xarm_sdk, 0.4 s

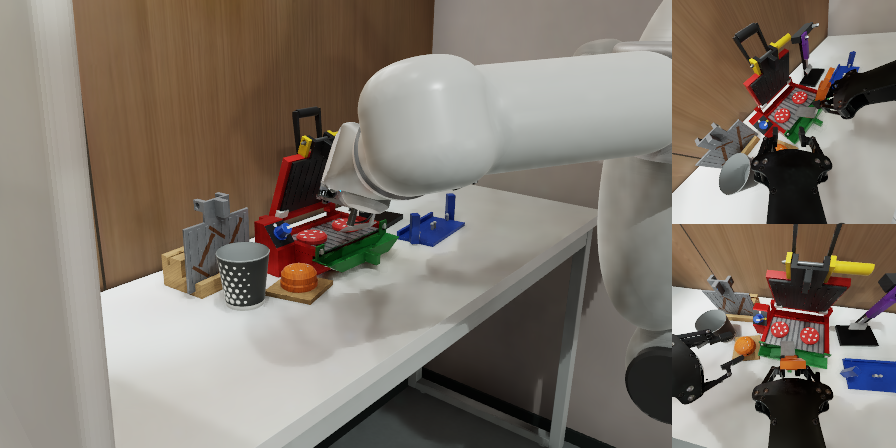R 510 37 144, 80 18 -58, 21 -98 0, 16. L 510 142 160, 71 -57 -41, -70 -65 -31, 38. Camera -152 909 467, 62 -71 -32, -75 -66 0
right.set_servo_cartesian([510.5, 36.8, 144.2, -179.7, -54.9, 12.0])
right.set_gripper_position(193)
left.set_servo_cartesian([510.3, 142.3, 160.3, -142.5, -59.1, -80.5])
left.set_gripper_position(459)

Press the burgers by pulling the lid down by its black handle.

right.set_servo_cartesian([495.4, -15.9, 138.8, -179.3, -60.3, 11.9])
right.set_gripper_position(0)
left.set_servo_cartesian([535.0, 127.2, 185.8, -132.9, -52.6, -91.4])
left.set_gripper_position(464)
